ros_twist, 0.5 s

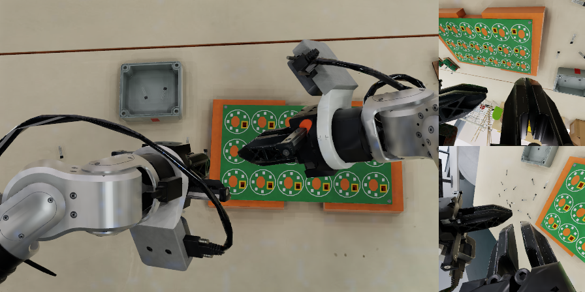R 310 5 128, 2 85 -53, 57 -45 -69, 9. L 299 57 110, 35 -33 -88, 14 95 -29, 2. Camera 163 -12 690, 26 9 -96, 1 -100 -8

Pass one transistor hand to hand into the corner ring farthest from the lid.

right_twist: {linear: {x: 0.001, y: 0.000, z: 0.000}, angular: {x: 0.00, y: 0.00, z: 0.00}}
right_gripper: {position: 0.009}
left_twist: {linear: {x: -0.008, y: -0.022, z: 0.002}, angular: {x: 0.12, y: -0.21, z: -0.36}}
left_gripper: {position: 0.000}
